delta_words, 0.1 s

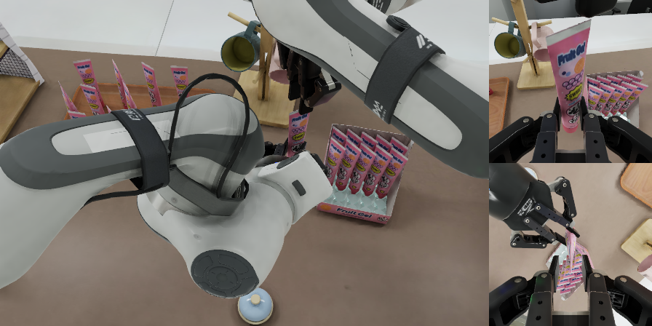R 81 484 452, 0 100 0, -41 0 91, 30. L 82 599 449, 31 47 83, 94 -1 -34, 24. Camera 851, -1 82 57, 100 1 0

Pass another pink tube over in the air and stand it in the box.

R right 1 down 13 away 2 ccw 3 open 1 L tipaway 0 close 24
